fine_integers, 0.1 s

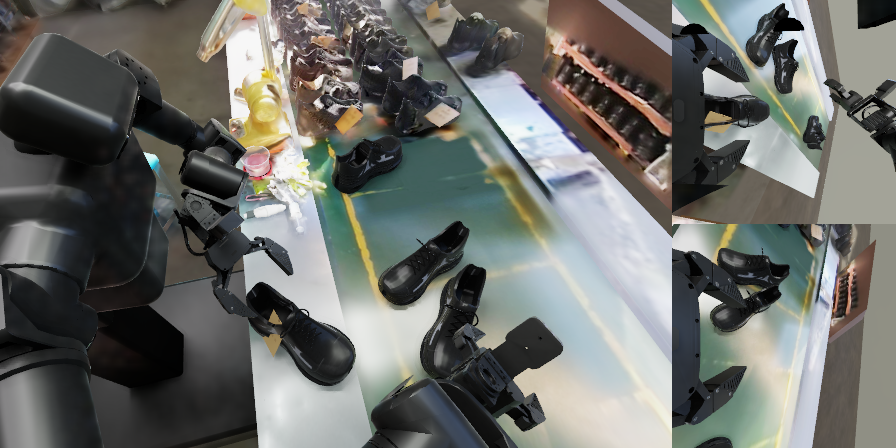R 622 -356 233, 64 20 -74, 30 -95 0, 107. L 248 -132 198, 55 -61 -57, -74 -67 0, 107. Camera 303 -427 864, 13 56 -82, 97 -22 0
62178,-35593,23257,-27998,-4321,-10745,10738,24827,-13240,19763,22781,-10046,11921,10741

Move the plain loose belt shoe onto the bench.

62186,-35591,23270,-27985,-4322,-10762,10780,25743,-12660,19217,23119,-9861,11906,10760
